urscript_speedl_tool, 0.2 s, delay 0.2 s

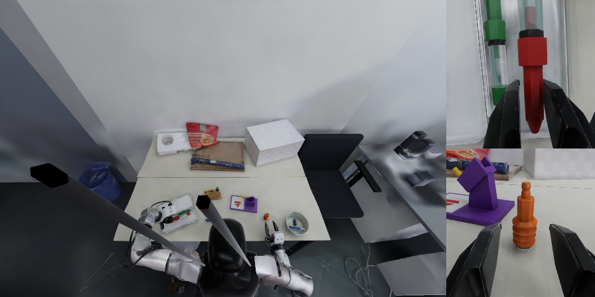R 257 972 302, -14 0 99, 99 1 14, 36. L -284 960 318, 39 91 15, 38 -1 -93, 14. Camera 1019, 0 75 66, 100 0 0

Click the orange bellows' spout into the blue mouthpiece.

speedl(in_tool([0.003, 0.002, 0.093, 0.00, 0.00, 0.00]), a=5) # right
rq_move(141) # right
speedl(in_tool([-0.051, 0.003, 0.067, 0.03, 0.08, -0.07]), a=5) # left
rq_move(255) # left
